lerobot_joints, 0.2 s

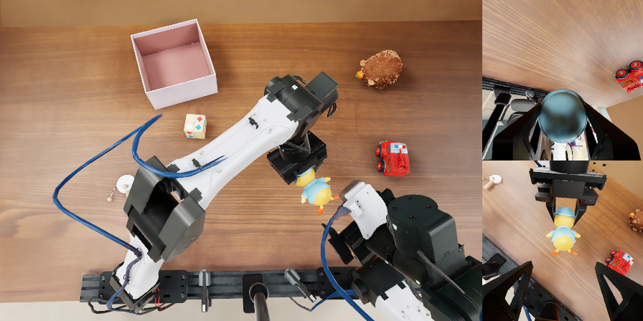R joints 28 30 45 -68 -2 -12, 137 -171 208, 53 32 -79, 62 -78 11, 92. L joints -48 124 111 -77 26 -81, 228 -111 150, -31 -32 -90, 55 -83 10, 48. Camera 62 29 780, 30 -1 -95, -2 -100 0
{"right_j1.pos": 27.7, "right_j2.pos": 29.5, "right_j3.pos": 45.4, "right_j4.pos": -67.8, "right_j5.pos": -2.3, "right_j6.pos": -12.4, "right_grip.pos": 100, "left_j1.pos": -47.9, "left_j2.pos": 123.7, "left_j3.pos": 111.3, "left_j4.pos": -76.7, "left_j5.pos": 26.0, "left_j6.pos": -80.7, "left_grip.pos": 52}

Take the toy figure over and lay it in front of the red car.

{"right_j1.pos": 22.7, "right_j2.pos": 30.1, "right_j3.pos": 42.0, "right_j4.pos": -63.6, "right_j5.pos": -7.0, "right_j6.pos": -15.3, "right_grip.pos": 100, "left_j1.pos": -47.9, "left_j2.pos": 123.7, "left_j3.pos": 111.3, "left_j4.pos": -76.7, "left_j5.pos": 26.0, "left_j6.pos": -80.7, "left_grip.pos": 34}
